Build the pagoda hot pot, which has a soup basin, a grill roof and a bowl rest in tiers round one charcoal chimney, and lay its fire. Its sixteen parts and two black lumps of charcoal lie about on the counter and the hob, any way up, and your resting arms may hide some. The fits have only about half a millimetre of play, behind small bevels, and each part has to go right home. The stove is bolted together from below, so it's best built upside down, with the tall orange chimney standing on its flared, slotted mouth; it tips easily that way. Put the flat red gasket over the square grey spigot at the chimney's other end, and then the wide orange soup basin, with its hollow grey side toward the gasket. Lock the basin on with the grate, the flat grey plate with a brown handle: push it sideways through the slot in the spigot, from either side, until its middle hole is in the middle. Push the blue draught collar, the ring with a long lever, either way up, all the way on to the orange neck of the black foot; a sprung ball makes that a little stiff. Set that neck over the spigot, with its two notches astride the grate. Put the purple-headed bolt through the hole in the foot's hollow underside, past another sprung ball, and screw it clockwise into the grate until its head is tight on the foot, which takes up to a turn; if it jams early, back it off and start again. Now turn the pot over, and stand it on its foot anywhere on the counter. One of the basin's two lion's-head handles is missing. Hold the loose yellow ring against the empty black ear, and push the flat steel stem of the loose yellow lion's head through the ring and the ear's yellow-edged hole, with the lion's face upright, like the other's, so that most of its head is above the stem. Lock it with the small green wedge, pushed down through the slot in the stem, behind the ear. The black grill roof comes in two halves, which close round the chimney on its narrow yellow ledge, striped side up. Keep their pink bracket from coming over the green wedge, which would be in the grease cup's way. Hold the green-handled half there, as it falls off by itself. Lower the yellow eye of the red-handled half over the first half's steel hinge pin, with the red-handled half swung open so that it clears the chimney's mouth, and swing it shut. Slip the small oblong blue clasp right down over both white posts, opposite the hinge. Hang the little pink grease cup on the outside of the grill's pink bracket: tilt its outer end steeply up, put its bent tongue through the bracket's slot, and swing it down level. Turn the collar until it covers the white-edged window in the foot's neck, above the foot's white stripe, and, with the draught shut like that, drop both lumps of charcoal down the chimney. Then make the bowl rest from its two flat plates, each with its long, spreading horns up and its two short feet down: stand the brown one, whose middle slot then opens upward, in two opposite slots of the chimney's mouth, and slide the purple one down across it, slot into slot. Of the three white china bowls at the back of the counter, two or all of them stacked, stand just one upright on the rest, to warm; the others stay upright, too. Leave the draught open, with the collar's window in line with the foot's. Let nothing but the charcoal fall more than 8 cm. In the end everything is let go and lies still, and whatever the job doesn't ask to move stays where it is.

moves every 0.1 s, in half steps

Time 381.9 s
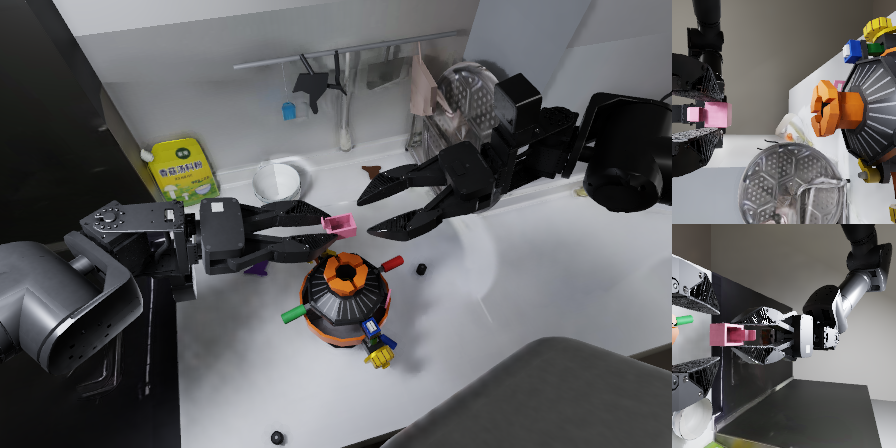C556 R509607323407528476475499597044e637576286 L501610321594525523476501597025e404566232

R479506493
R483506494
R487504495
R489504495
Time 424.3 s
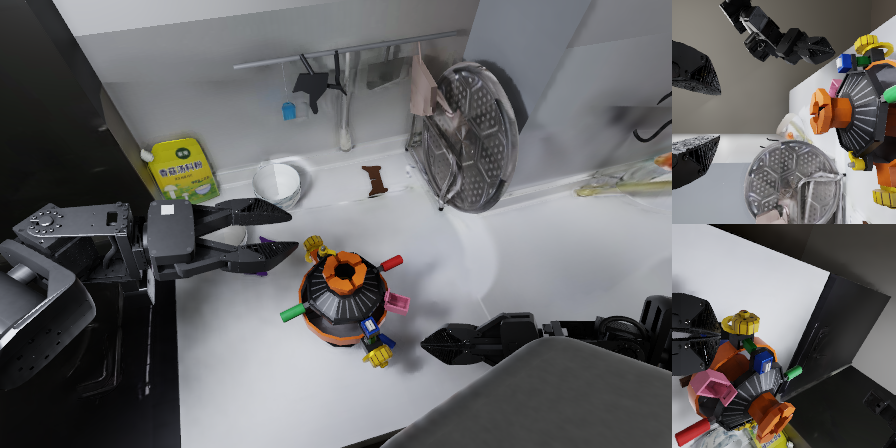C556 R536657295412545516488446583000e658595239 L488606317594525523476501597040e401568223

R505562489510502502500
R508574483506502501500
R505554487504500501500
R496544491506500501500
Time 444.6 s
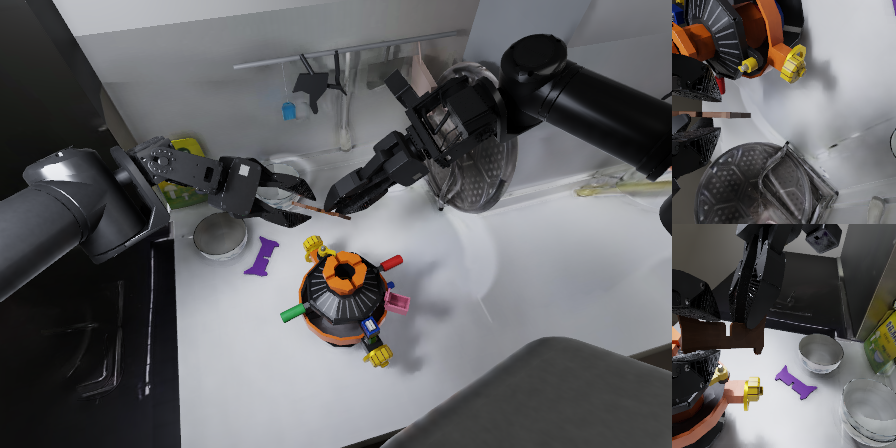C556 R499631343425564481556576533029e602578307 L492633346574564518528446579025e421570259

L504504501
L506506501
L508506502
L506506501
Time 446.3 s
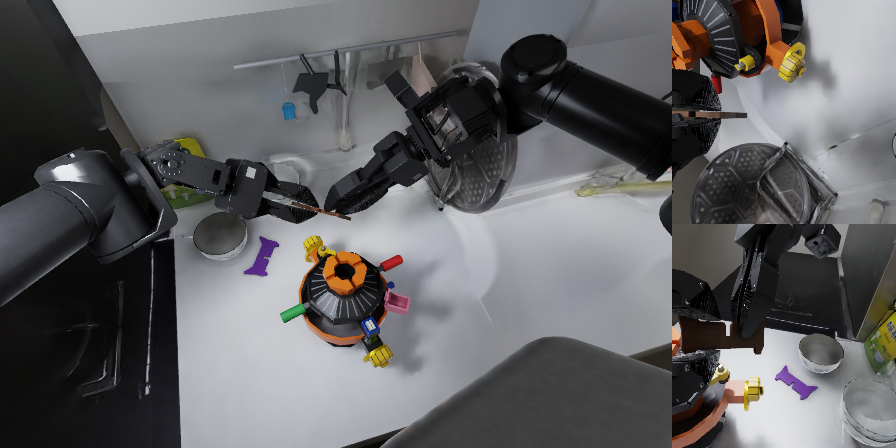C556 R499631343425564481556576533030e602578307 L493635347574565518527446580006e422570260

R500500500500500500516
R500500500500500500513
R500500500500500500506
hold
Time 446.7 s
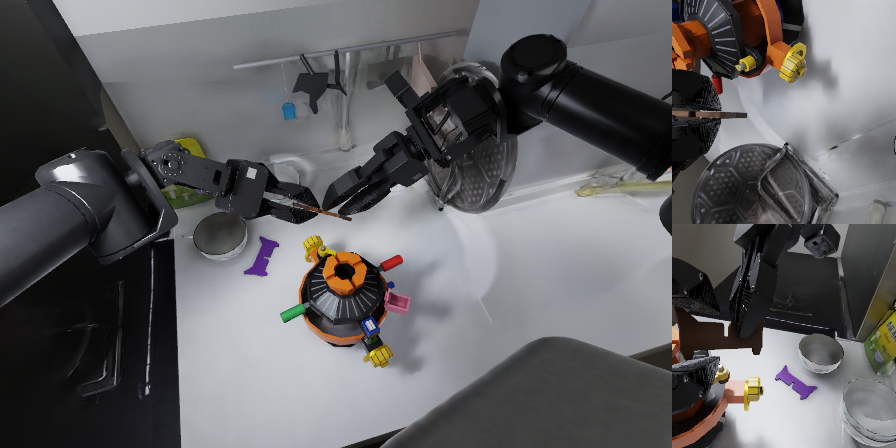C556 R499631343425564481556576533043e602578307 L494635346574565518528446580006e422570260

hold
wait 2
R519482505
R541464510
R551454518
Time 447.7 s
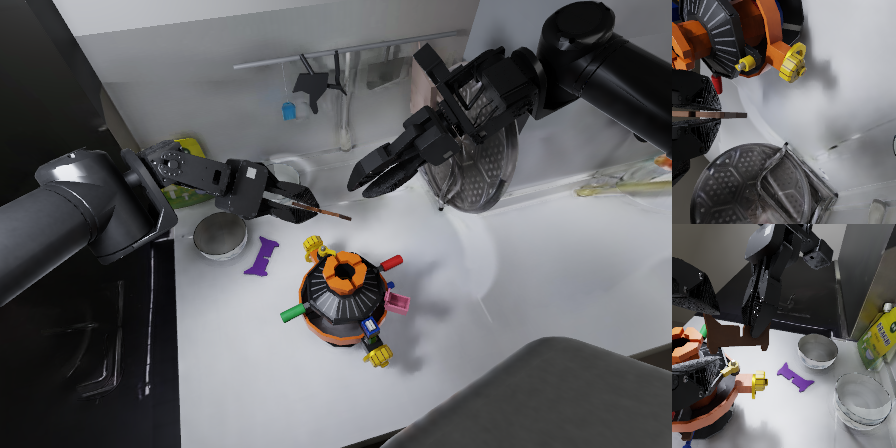C556 R509622346425564482556576533043e604574306 L493635347574565518528446580006e422570260

hold
R499500496
R499500496
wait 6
R508496492500500500540 L500498500498498501496
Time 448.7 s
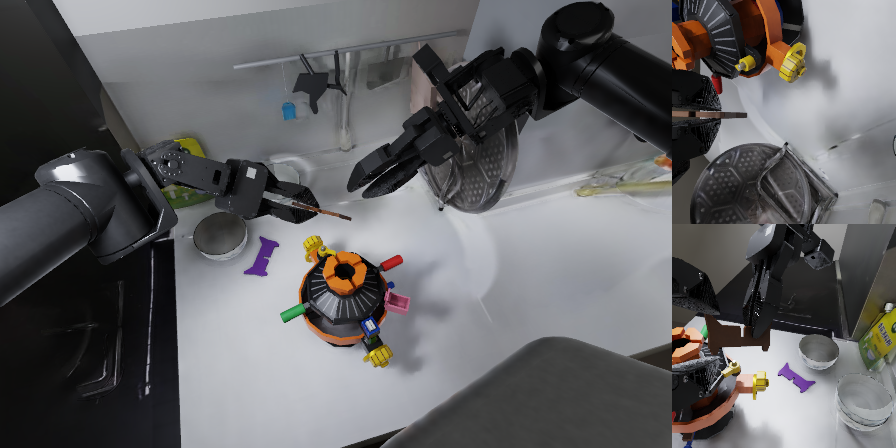C556 R509622345425564481556576533048e605574305 L493635347574565518527446580006e422570260

R516490485500500500540 L500498498493494504496
R522488487502500500540 L501498496490492506496
R520488484502500500522 L501498494491492504496
R521486482500502500510 L501500494491492504496
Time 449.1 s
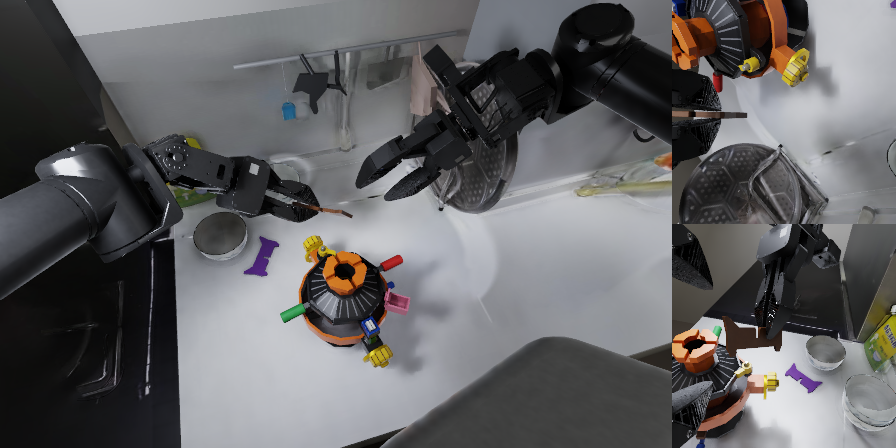C556 R513620341426564480556576533091e611573303 L494635346571568519524452584006e422567259

R517488488 L501502494491494504496
R517490488 L502498492493494504496
R518490486e524478485 L502498490492492506496
R520488484e525476483 L502496490490492506496
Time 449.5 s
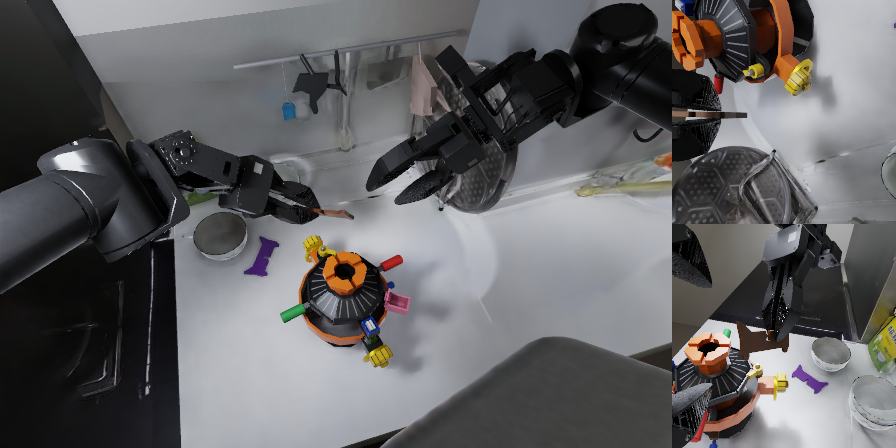C556 R516618338425564480556576533093e616571300 L494634345568571518521458588006e422563258

R522488485 L502494490491492504496
R520488484 L503496488491492504496
R515490489 L502498490493494504496
R515488489 L503498488493492504496
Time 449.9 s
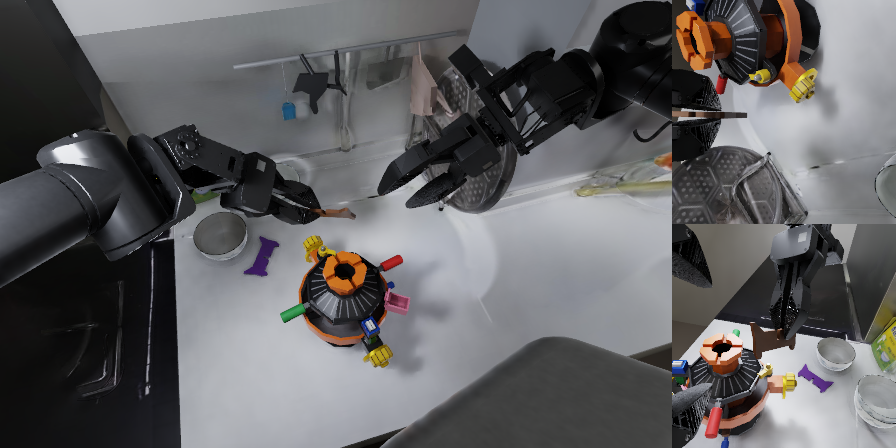C556 R520616334426564481556576533093e621569297 L494634343565574518517463592006e423559256

R518488486 L504496484492492506496
R520486484 L504492484492492506496
R520488484e521478480 L503492486493490504496
R520488484e519476480 L504496484491492504496
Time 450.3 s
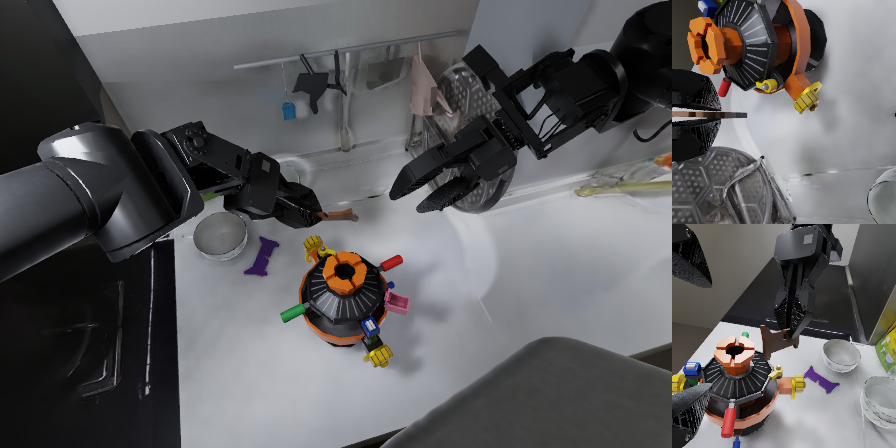C556 R524613330425564480556576533093e625567294 L495632341561577518512469594006e423555254

R519490490 L503496486493494504496
R509494496 L504494482492490506496
L506490475490486508496
L509488471488486509496
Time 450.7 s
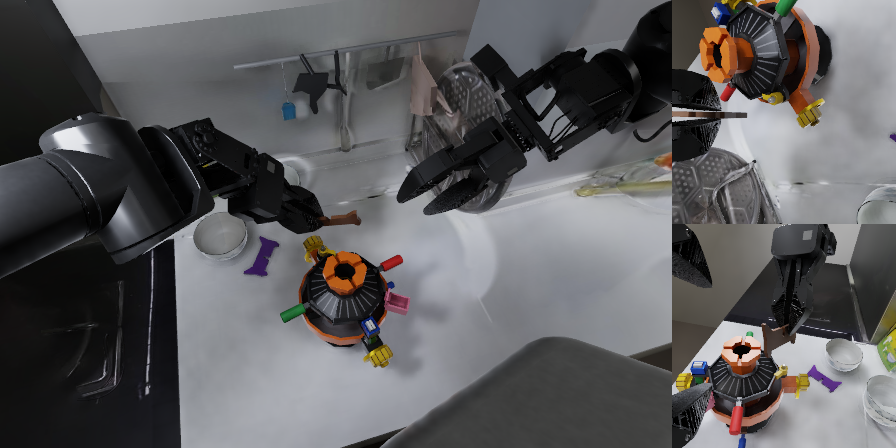C556 R525613329426564481556576533093e627565292 L496631337557581517505476597006e425550252

R501498504 L507490477490490508496
R501498504e497482497 L507490477492490506496
Re495478497 L506490475492486508496
L506488473492486508496
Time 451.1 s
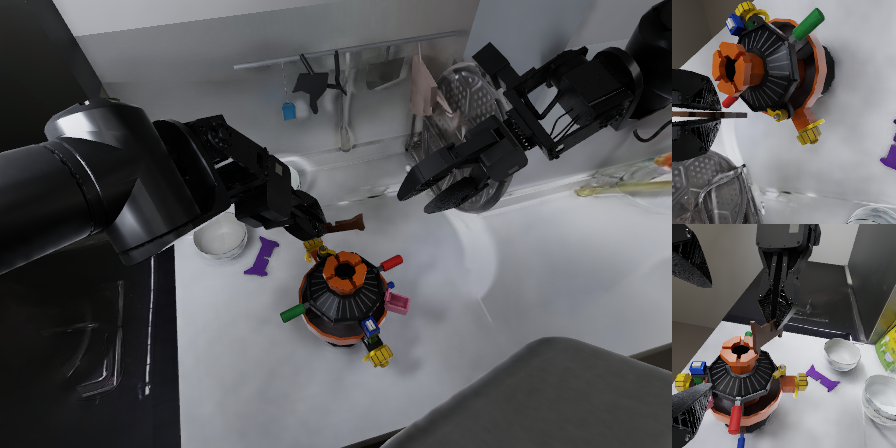C556 R525612329425564481557576533093e627563292 L497629332551585516496483599006e427544250

L508488475492488508496
L508490475492488508496
L508490473492486508496
L508490473492486508496
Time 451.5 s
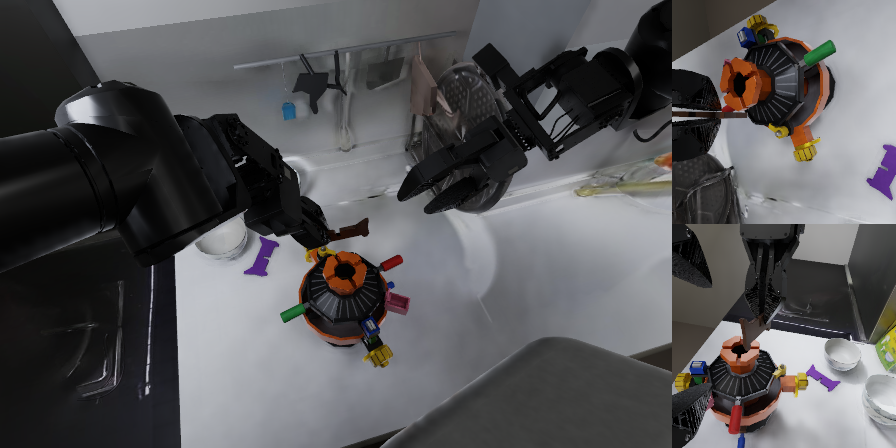C556 R525612329425564481557576533093e627563292 L498627327545588516487489599006e431538248

Re495480497 L507492477492488508496
Re495480497 L507494479492488508496
L505496481494488507496
L504498482494488507496
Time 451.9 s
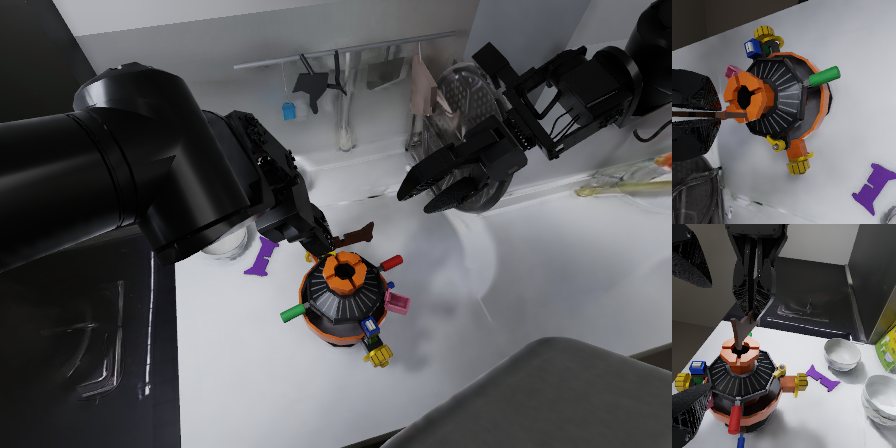C556 R525612329426564481557576533093e626561291 L499626323539591515478494597006e435534247

L504498482494488507496
L505498487496492507496
L503500488494492507496
Re493482496 L503504488494488507496
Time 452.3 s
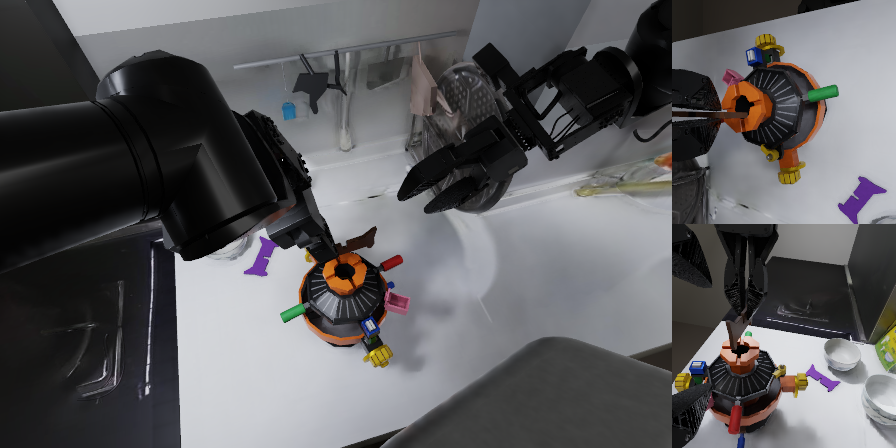C556 R525612329425564481556576533093e626560291 L500627320534593513471497596006e439532247

Re493480496 L502504490496488507496
L502502490497490505496
L500502492497490505496
L499502494497494503496
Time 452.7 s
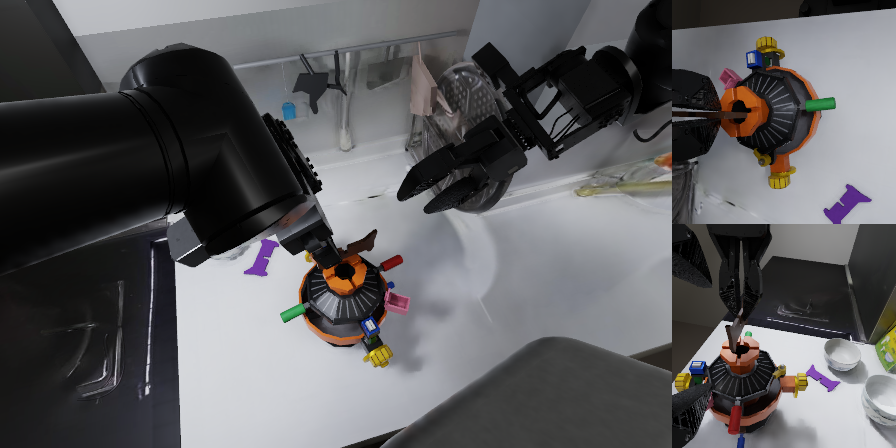C556 R525612329426564481557576533093e625558291 L501627319530594513464498593006e443530248

L501504496497496503496
L499506498497492503496
Re493482496 L499508498497492505496
Re493482496 L497508497497494505496
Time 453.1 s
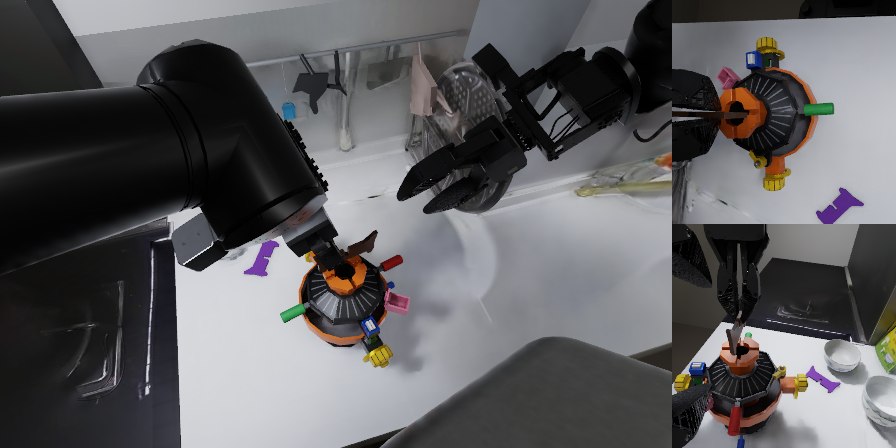C556 R525612329425564481556576533093e625557291 L501628318527595513459499591006e445530249

L499508498497494503496e500508510
L499510496497492503496e497510512
L503510495498492501496
L501508496497494503496
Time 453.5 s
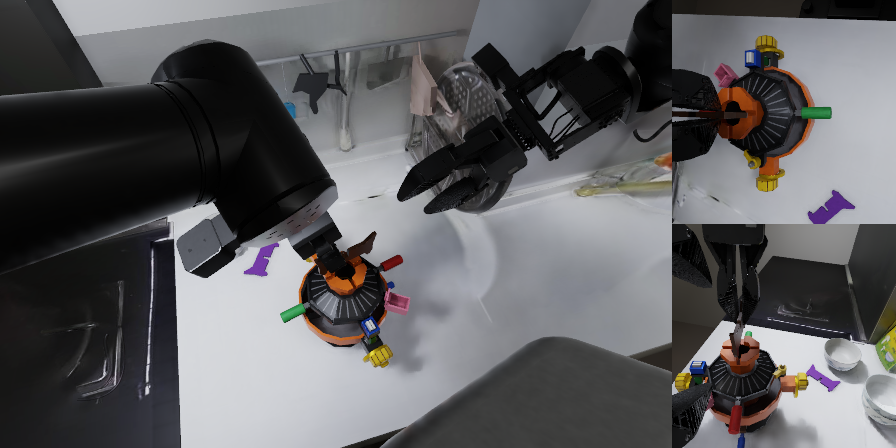C556 R525613329425564481557576533093e624556291 L501630318525596513455500589006e445531250

L499508496497494505496
Re493484496 L499508496
Re493486496 L497504497e492508506
L497502497e490510506
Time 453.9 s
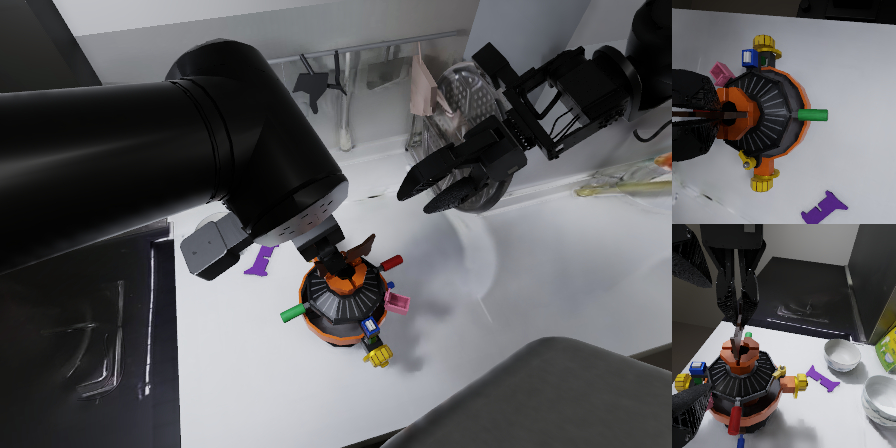C556 R525612329426564481557576533093e624555290 L501631318522597513453499588006e447531251

hold
hold
hold
hold
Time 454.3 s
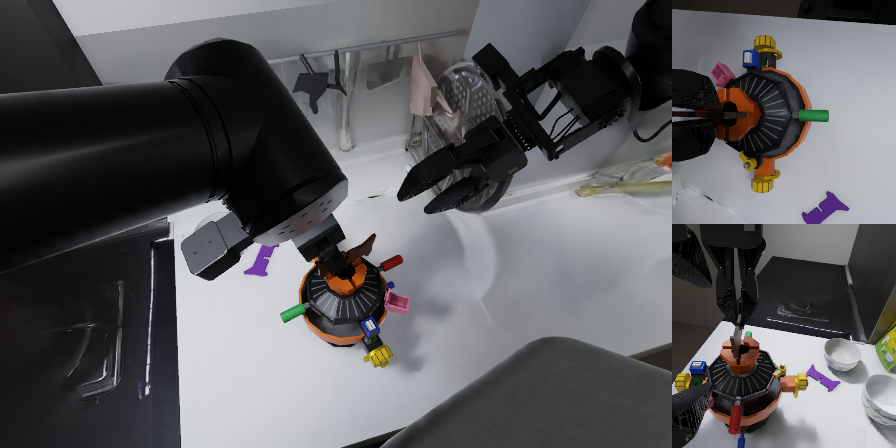C556 R525612329425564481556576533093e624555290 L501631318522597512453500588006e446531252

hold
hold
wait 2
L500508500
L500514500
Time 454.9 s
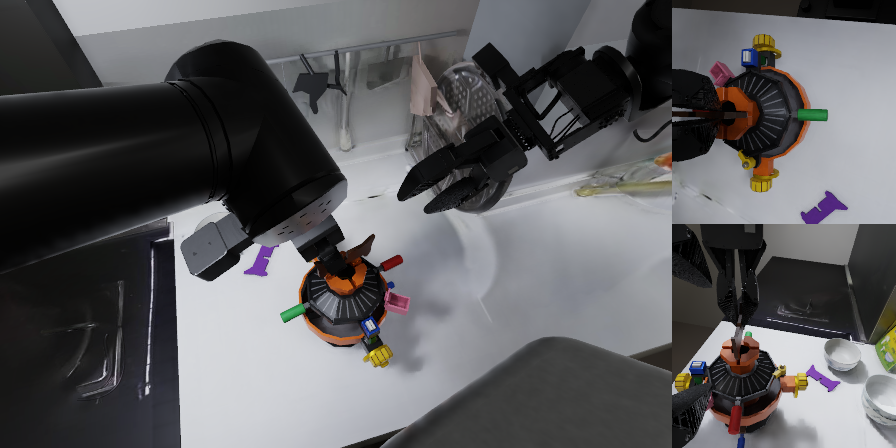C556 R525612329425564481556576533093e624555290 L501632318522597513453499588006e446532252

L500514498
L500514498
L500514498e488514509
L500512498e486516509
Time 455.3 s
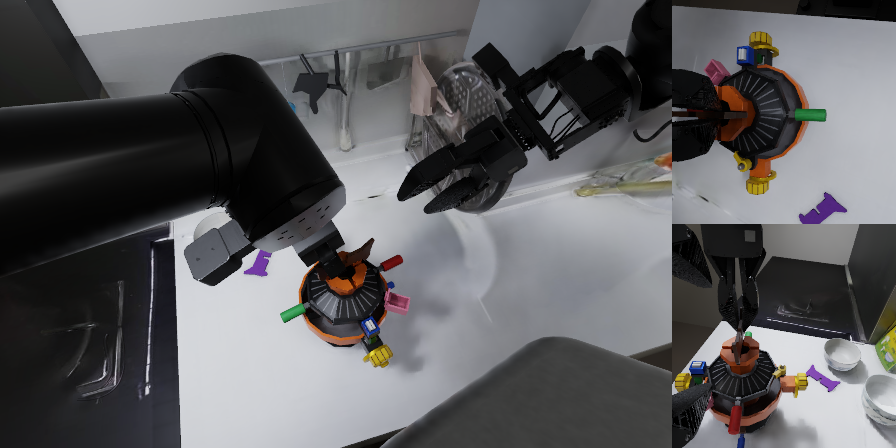C556 R525612329425564481556576533093e624555290 L501634318522597512453499588006e445533253

L502510499
L502508500
L500508500
L500508500
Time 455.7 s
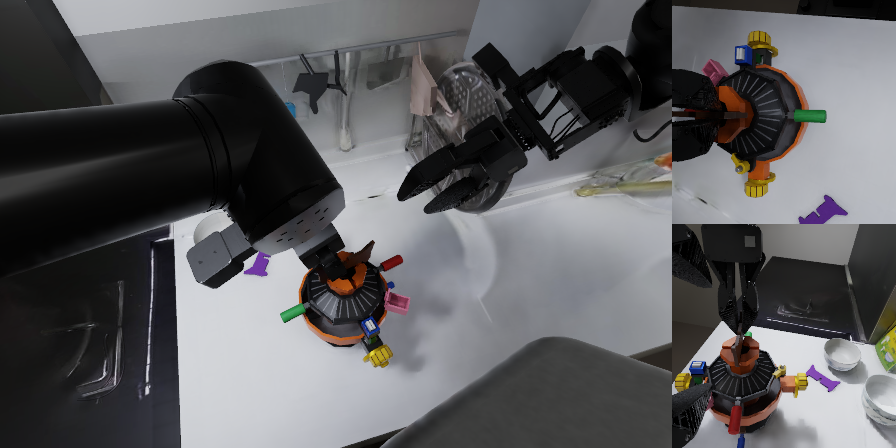C556 R525612329425564481556576533093e624555290 L501636318522597512453500588006e444535254

L500508500
L500508500
L498506500
L499508498e488512505
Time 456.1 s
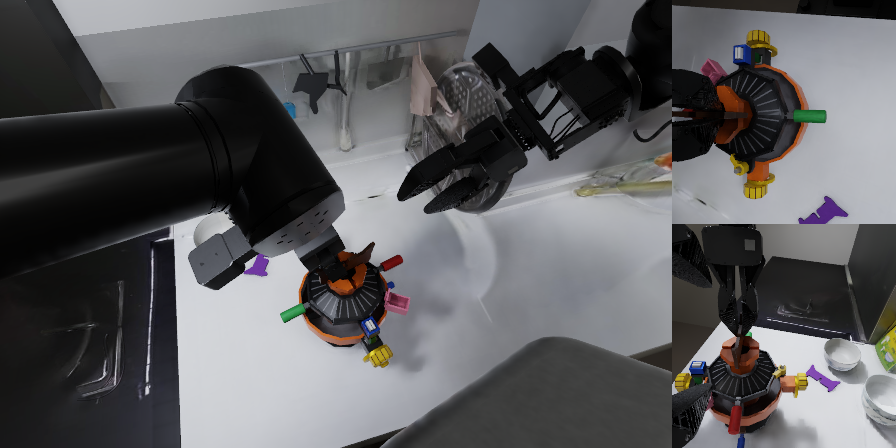C556 R525612329425564481556576533093e624555290 L501637318522597512453500588006e443536255

L500510500e488514507
L502510500
L500506500
L500504500
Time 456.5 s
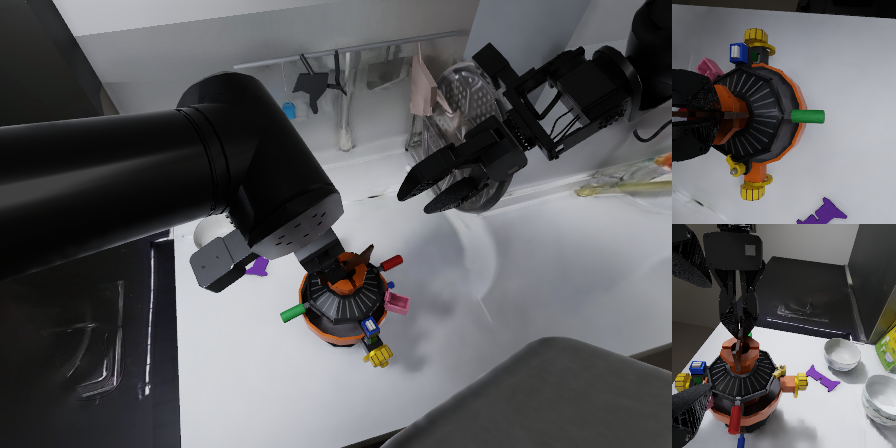C556 R525612329425564481556576533093e624555290 L501638318522597512453500588006e442537256

L500506500
L500506500
hold
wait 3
L500500500499500498528
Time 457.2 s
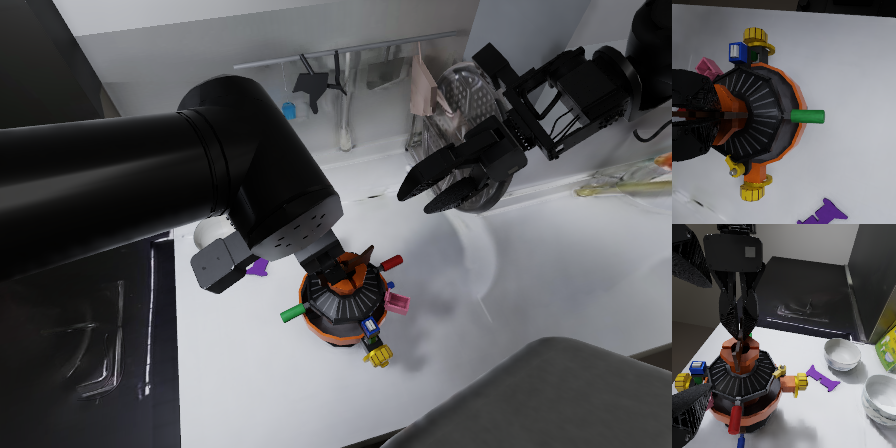C556 R525612329425564481556576533093e624555290 L501639318523597512453500588007e442538256

L500500500499500498528
L500500500500500500522
L500498500500500500509
hold
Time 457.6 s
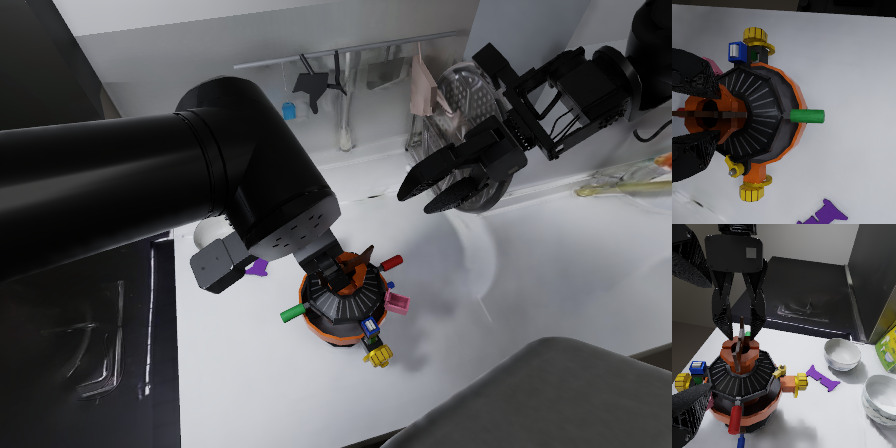C556 R525612329425564481556576533093e624555290 L501639318523597512453500588031e442538256

hold
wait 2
L498488500
L495476497
L494470499
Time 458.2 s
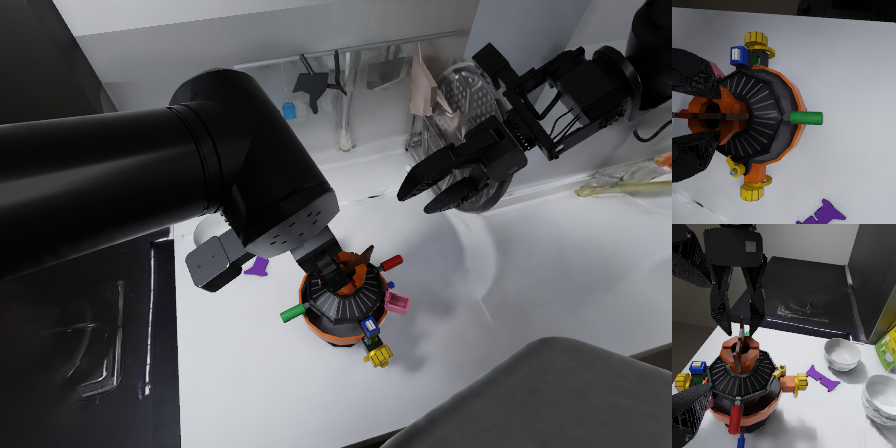C556 R525612329425564481556576533093e624555290 L500637317523597511453501588032e442537255

L496478501
L496478501
L494474499
L494470499
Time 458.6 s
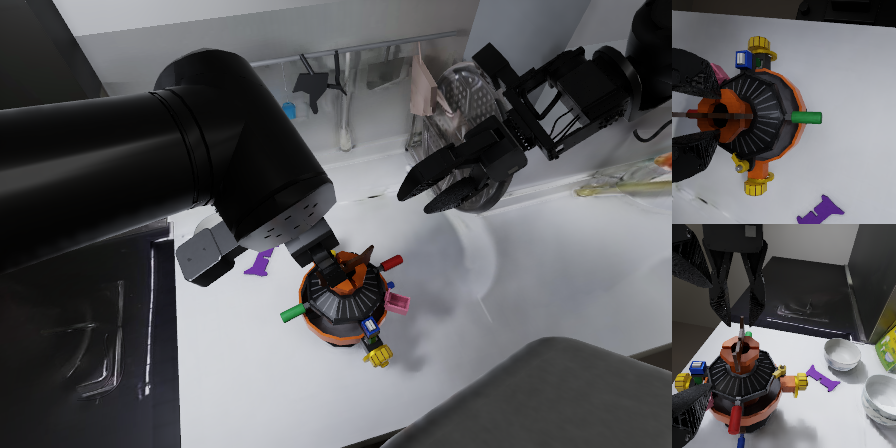C556 R525612329425564481556576533093e624555290 L499632316523597511453501588032e441535253

L492470498
L492468498
L494468501
L498480501
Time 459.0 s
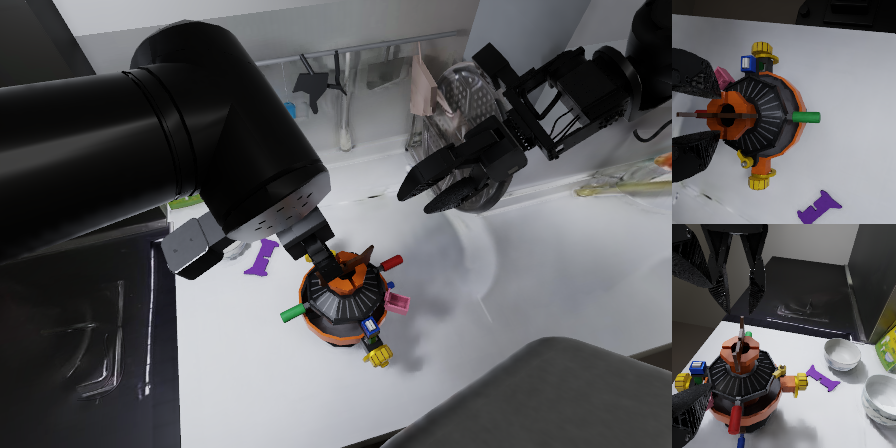C556 R525612329425564481556576533093e624555290 L498627316523597512453501588032e441533250

L500492502
hold
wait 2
L495494503502496499500e491502496
L483480510509486496500e473504485
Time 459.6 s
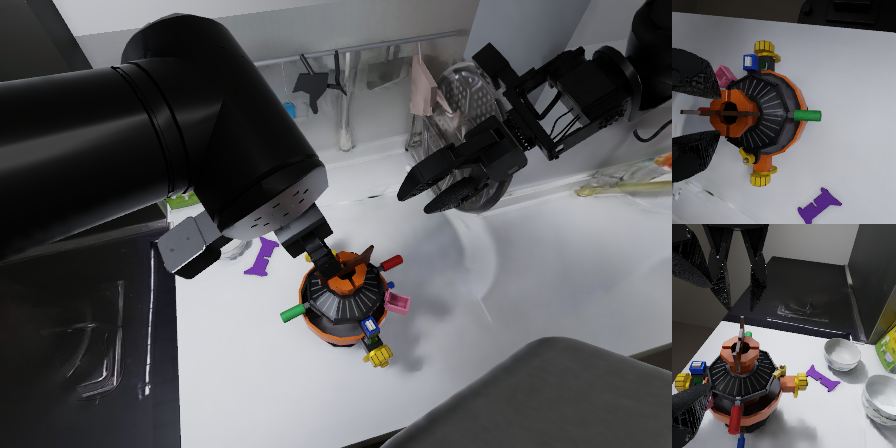C556 R525612329425564481556576533093e624554290 L497625317523596514450499587032e439533249

L470466514514474493500e455508473
L460458511514470493500e446512467
L460460505514474495500e450514468
L471472501509484496500e466510478
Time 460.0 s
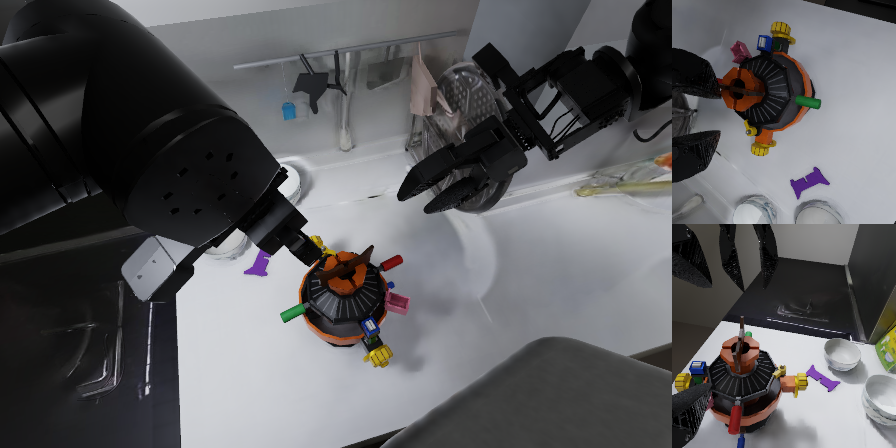C556 R525612329425564481556576533093e624554290 L489618319523593528434494575032e430535243

L488488497e486504490
hold
hold
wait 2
L501506506e501502504
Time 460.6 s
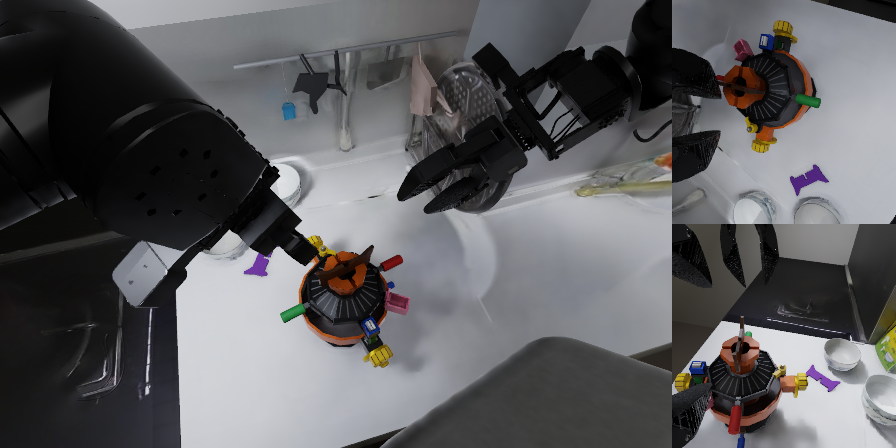C556 R525612329425564481556576533093e624554290 L488617319523593529433494574032e428536242

L496520526503496497500e494514509
L490542549509492490500e482530516
L481568565510486486500e471546520
L471592571510482484500e467558525
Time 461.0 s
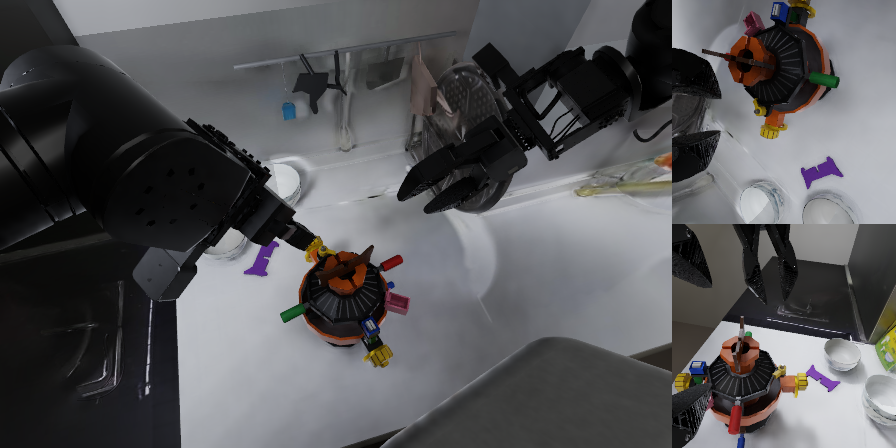C556 R525612329425564481556576533093e624554290 L487625331528588538428493569032e424542245

L462608575510478484500e463570524
L449624568510476484500e460578519
L441634558512474482500e460584513
L432644537510470484500e460586505
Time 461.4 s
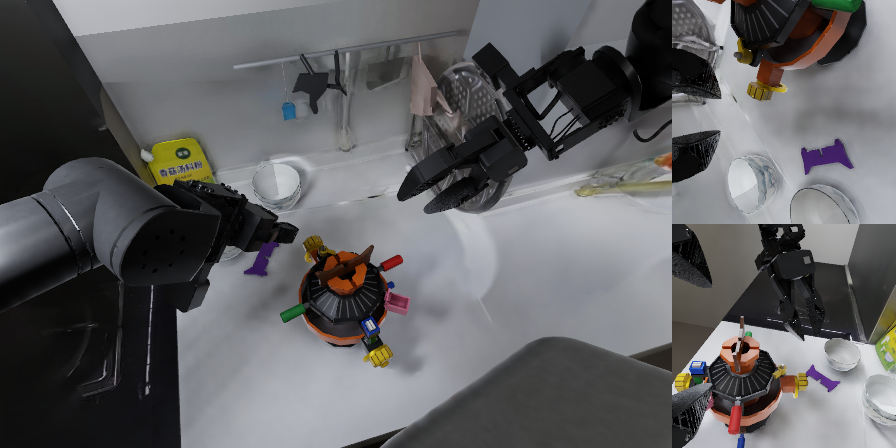C556 R525612329425564481556576533093e624554290 L476647347530579554416495554032e417557248

L428646516507470487500e463586500
L430640500507470489500e468584495
L434630484506472491500e472576489
L439618471504476493500e477566486
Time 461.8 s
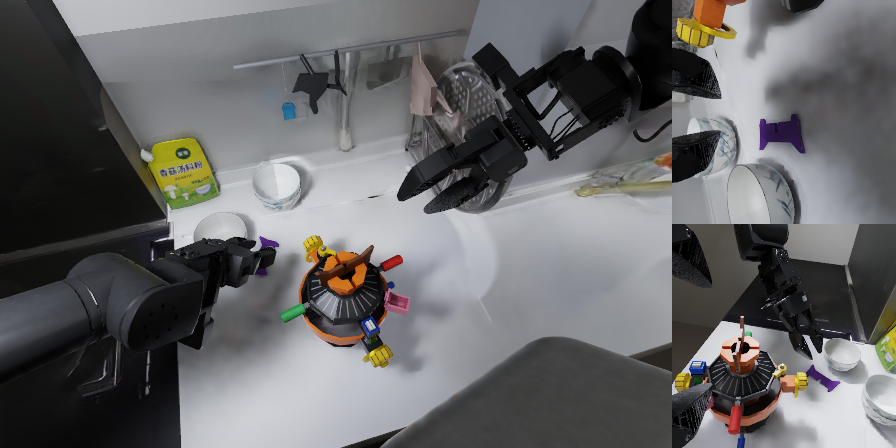C556 R525612329425564481556576533093e624554290 L463671349524572565407498536032e411573247

L449598465501480494500e481554485
L460574468501484496500e487540487
L479546477500490498500e492524492
L493522486e497510497
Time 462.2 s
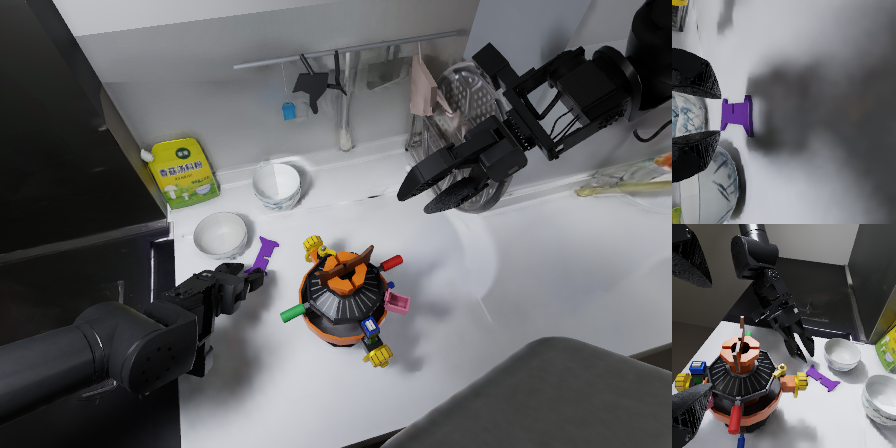C556 R525612329425564481556576533093e624554290 L456683344519571568404500526032e408580245

L499508496
hold
hold
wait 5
L503508507498502500525
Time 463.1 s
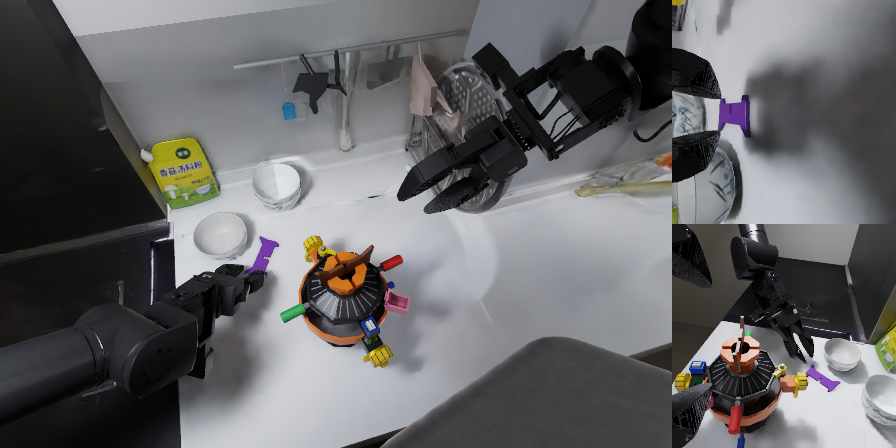C556 R525612329425564481556576533093e624554290 L456684344519571568404500526034e408580245

L505516514498502500525
L507516516500500500518
L509514514500500500507
L507512512
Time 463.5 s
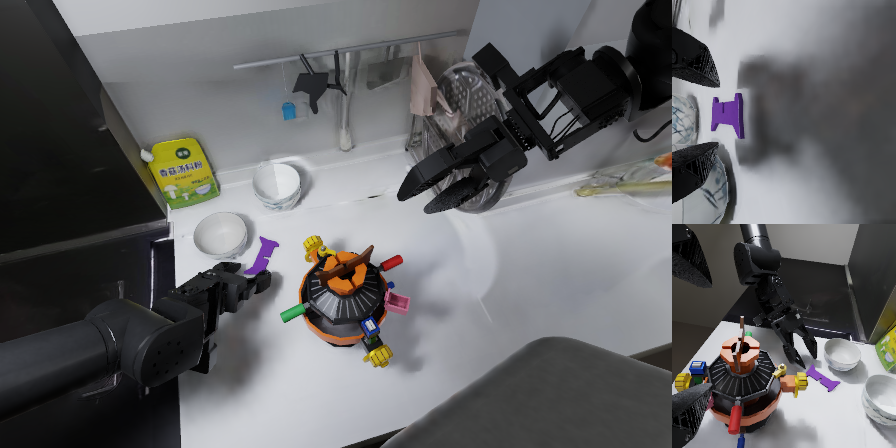C556 R525612329425564481556576533093e624554290 L456688346519571568404500527056e410582248

L507510512
L505510512
L505508512
L505508512
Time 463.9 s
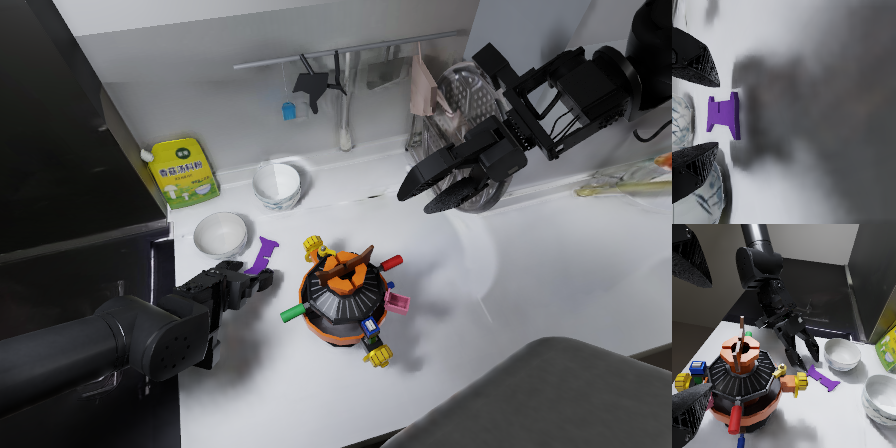C556 R525612329425564481556576533093e624554290 L457690349519571567404500527056e412584251

L506506510
L506506508
L504504507
L504504507
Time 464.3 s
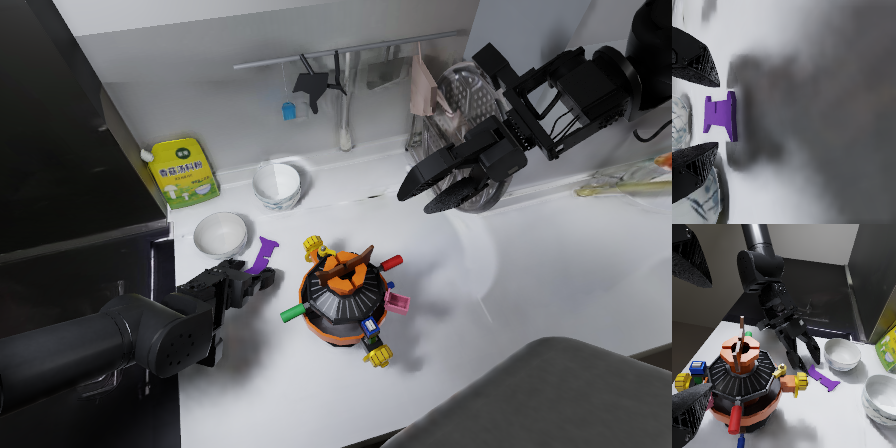C556 R525612329425564481556576533093e624554290 L457691350519571567404500527056e413585252

L504504507
L506504508
L505502505
L505500505
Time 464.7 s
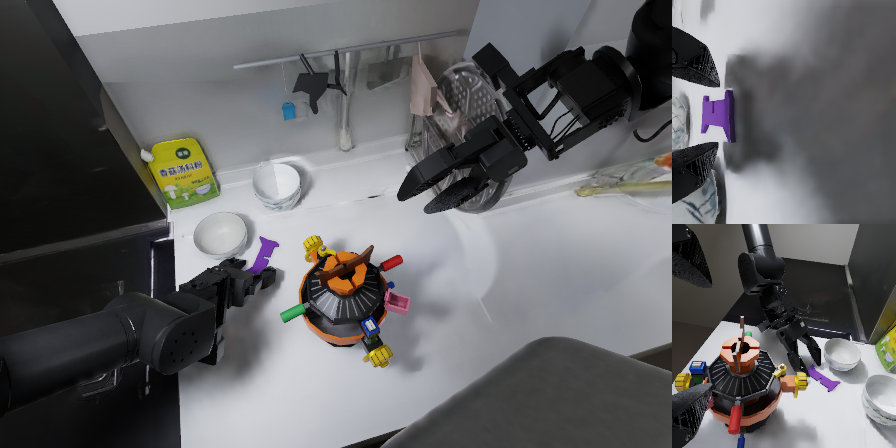C556 R525612329425564481556576533093e624554290 L457692351519571567404500527056e414585253

L505502505
L504504507
L504504507
L504504507
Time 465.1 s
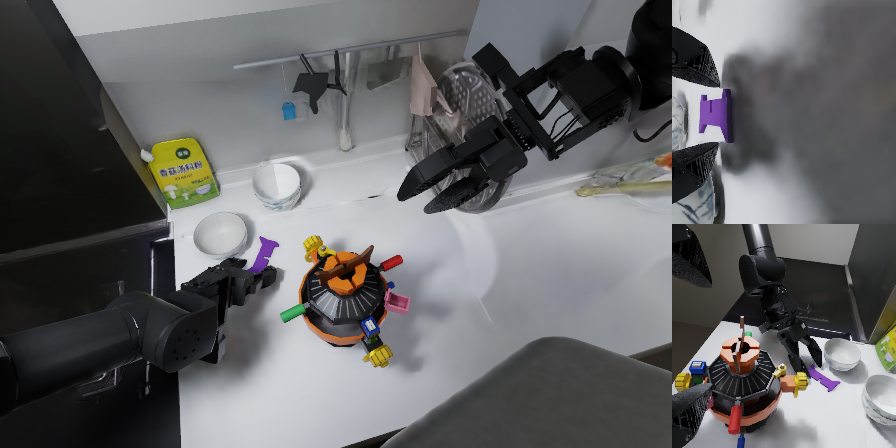C556 R525612329425564481556576533093e624554290 L458693352519571567404500527056e414586254

L506504508
L504504507
L505500505500500498460
L503498503500500498460
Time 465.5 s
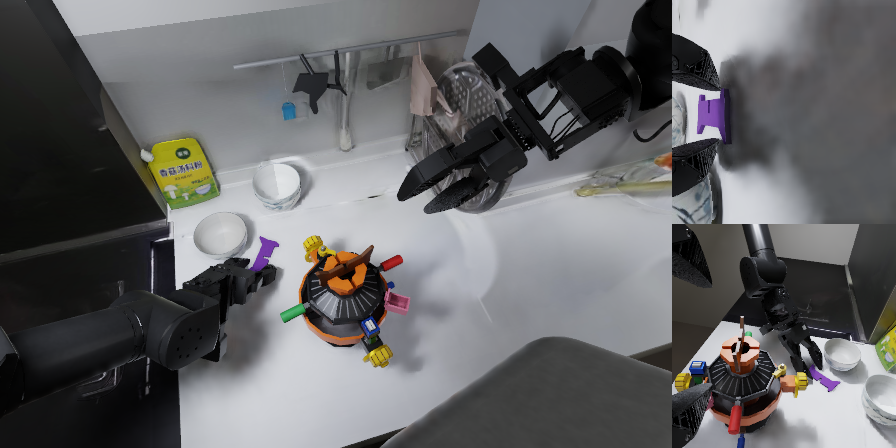C556 R525612329425564481556576533093e624554290 L458694353519571568404500527039e415587255

L504498501500500500460
L500500500500500500471
L500500498500500500472
L500500498500500500472
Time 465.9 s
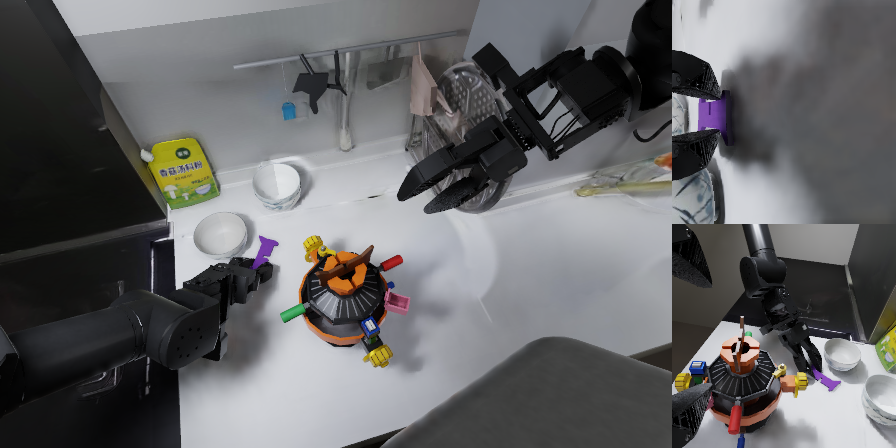C556 R525612329425564481556576533093e624554290 L458694353519571568404501527029e415587255

L500500498500500500472
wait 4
L500488500
L500476500
L499466506
L499464506
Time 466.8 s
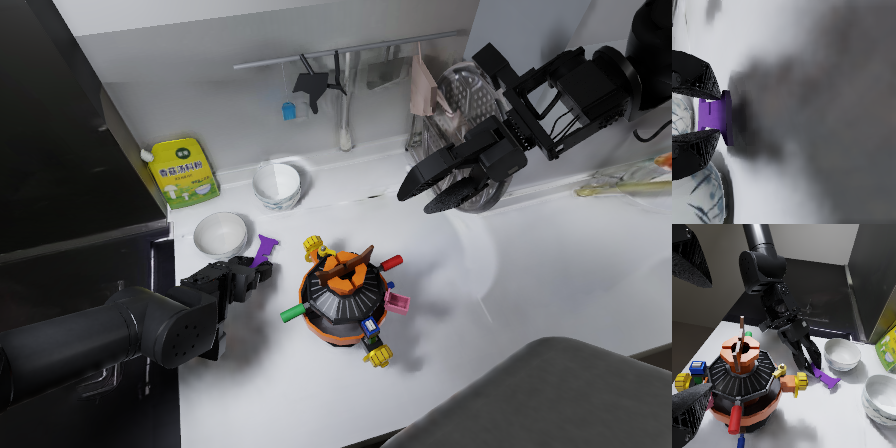C556 R525612329425564481556576533093e624554290 L459690352519571567404501527029e414584254

L499476506
L499474506
L499470504
L499462506
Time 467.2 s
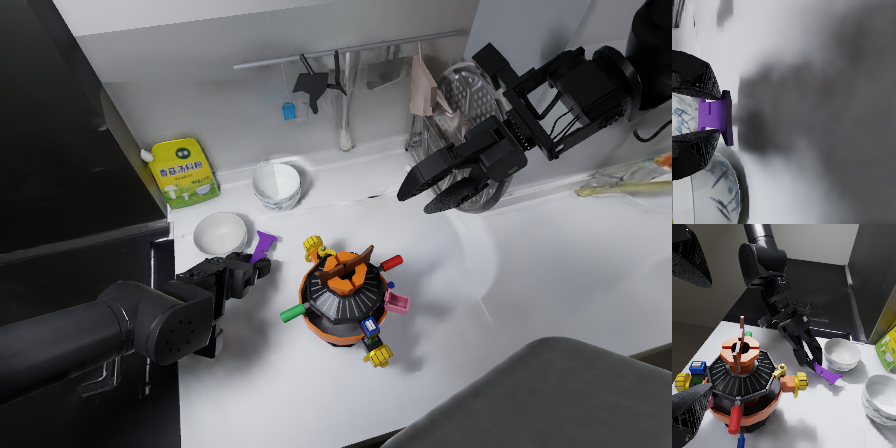C556 R525612329425564481556576533093e624554290 L458685352519572567404501527029e413582252

L501464506
L500474508
L501486506
L499492504
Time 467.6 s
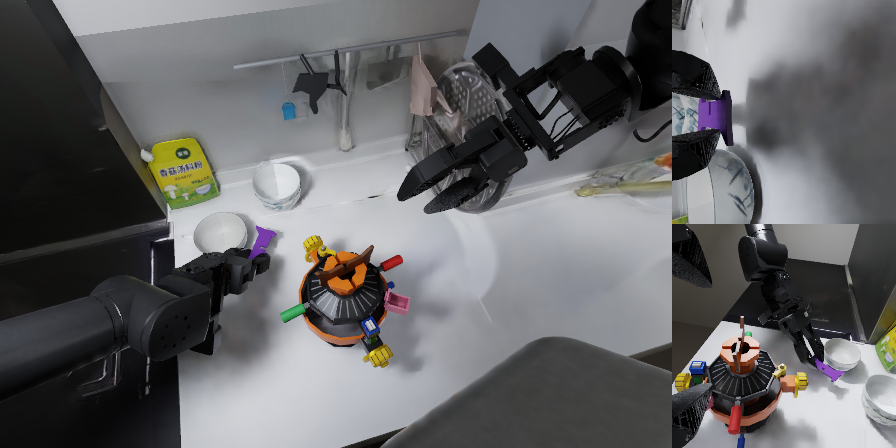C556 R525612329425564481556576533093e624554290 L459682353519571567404501527029e413579251

L499494504
L499494504
L499496504
L499496504
L499496504
L499496504
L499498504
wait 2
